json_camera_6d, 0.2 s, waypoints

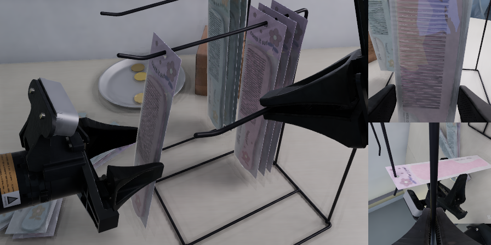R 78 -15 252, -76 5 65, 30 91 28, 4. L -54 37 388, 84 -15 53, 51 59 -63, 61. Camera 450, -4 -72 -69
{"right": {"position": [0.078, -0.015, 0.252], "rotation": [0.582, -0.407, 0.705, 0.297, 0.912, 0.281], "gripper": 0.004}, "left": {"position": [-0.054, 0.037, 0.388], "rotation": [0.213, -0.795, -0.568, 0.506, 0.587, -0.632], "gripper": 0.061}}

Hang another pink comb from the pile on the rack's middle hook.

{"right": {"position": [0.077, -0.015, 0.251], "rotation": [0.581, -0.406, 0.705, 0.299, 0.913, 0.279], "gripper": 0.000}, "left": {"position": [-0.018, 0.021, 0.399], "rotation": [0.139, -0.777, -0.614, 0.490, 0.593, -0.639], "gripper": 0.055}}
